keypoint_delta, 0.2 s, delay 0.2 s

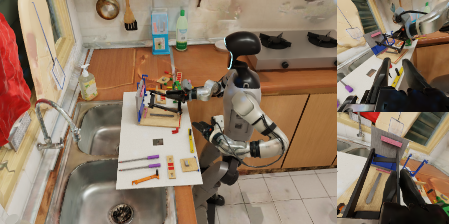R 4 810 1098, -99 10 8, 5 -26 96, 6. L 129 822 911, -57 6 82, 79 32 53, 25. Camera 919, 0 64 77, 100 0 0

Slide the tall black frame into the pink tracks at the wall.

R498491504500455492499454479 L480497511528502510533494527
